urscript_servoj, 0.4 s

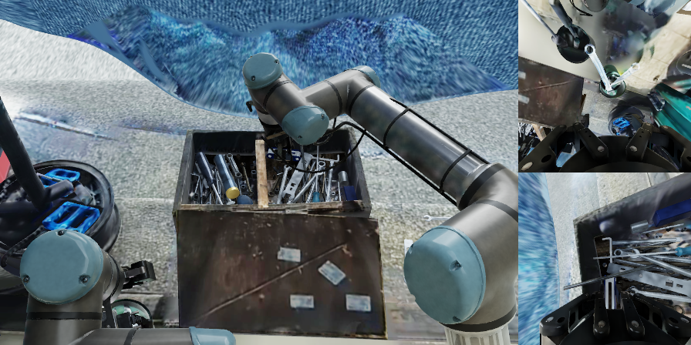R joints 105 -59 61 -97 -108 -48, 693 -69 272, 17 -28 -95, -86 43 -28, 26. L joints 72 -127 113 -102 -82 -16, 368 368 401, 45 -1 -89, 1 100 0, 88. Camera -93 263 1097, 65 -21 -73, -31 -95 0
servoj([1.8404, -1.0333, 1.0580, -1.6870, -1.8909, -0.8303]) # right
rq_move(178) # right
servoj([1.2551, -2.2122, 1.9646, -1.7776, -1.4366, -0.2745]) # left
rq_move(0) # left

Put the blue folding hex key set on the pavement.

servoj([1.8112, -1.0877, 1.1379, -1.7778, -1.8157, -0.8531]) # right
rq_move(255) # right
